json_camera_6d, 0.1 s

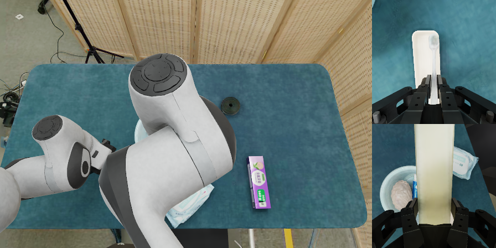R -32 59 565, 0 36 93, -43 84 -33, 50. L -295 136 800, 6 39 92, -44 84 -33, 9. Camera 856, 0 -36 -93
{"right": {"position": [-0.032, 0.059, 0.565], "rotation": [0.902, 0.400, -0.159, -0.431, 0.841, -0.328], "gripper": 0.050}, "left": {"position": [-0.295, 0.136, 0.800], "rotation": [0.896, 0.384, -0.224, -0.441, 0.835, -0.329], "gripper": 0.009}}

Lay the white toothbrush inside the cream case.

{"right": {"position": [-0.032, 0.059, 0.565], "rotation": [0.903, 0.400, -0.159, -0.430, 0.841, -0.329], "gripper": 0.011}, "left": {"position": [-0.291, 0.129, 0.807], "rotation": [0.907, 0.367, -0.205, -0.417, 0.847, -0.329], "gripper": 0.000}}
